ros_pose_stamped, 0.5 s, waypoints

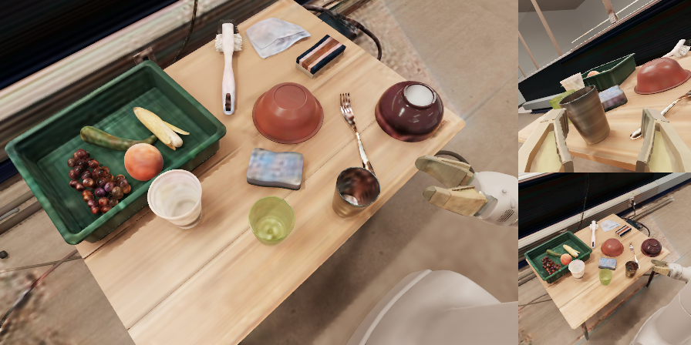R 283 -122 83, 85 52 7, 50 -76 -41, 99. Camera 297 271 618, 33 -31 -89, -69 -72 -1
pose: {position: {x: 0.2828, y: -0.1217, z: 0.0829}, orientation: {x: -0.679, y: -0.044, z: -0.649, w: 0.340}}
gripper: {position: 0.0991}

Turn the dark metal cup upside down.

pose: {position: {x: 0.3030, y: -0.0564, z: 0.0598}, orientation: {x: -0.643, y: -0.238, z: -0.681, w: 0.257}}
gripper: {position: 0.0995}
